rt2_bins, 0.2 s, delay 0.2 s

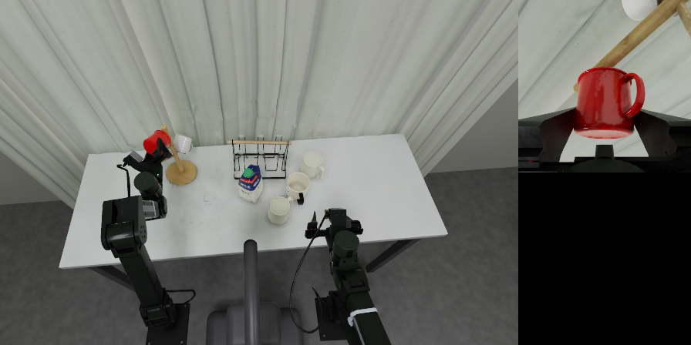R 272 -251 243, 94 0 -34, 0 100 0, 83. L 541 330 278, 99 8 14, 5 69 -72, 68. Camera -100 -9 1111, 53 -3 -85, -4 -100 1

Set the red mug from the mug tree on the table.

0 128 128 128 128 128 128 0 118 133 135 128 128 128 173
